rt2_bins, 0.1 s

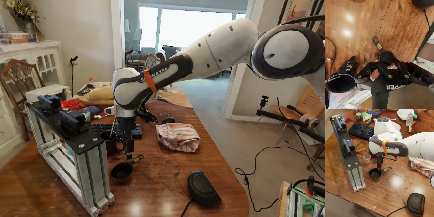R 652 153 95, -21 12 -97, -84 48 24, 41. Camera 240 495 572, 54 -72 -44, -77 -63 8

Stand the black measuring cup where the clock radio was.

0 131 130 129 128 128 131 128
